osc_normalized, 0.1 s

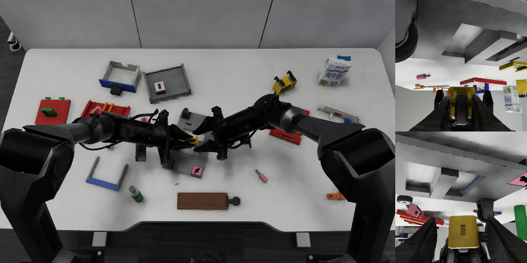R 323 19 68, -6 74 -67, -100 -9 -2, 44. L 318 50 74, 9 -82 -56, 100 10 2, 16. Camera -14 16 840, 43 1 -90, 2 -100 0

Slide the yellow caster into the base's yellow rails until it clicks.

[0.005, -0.060, 0.051, -0.005, -0.006, 0.002, 0.12, 0.000, 0.000, 0.000, 0.000, 0.000, 0.000, 1.00]
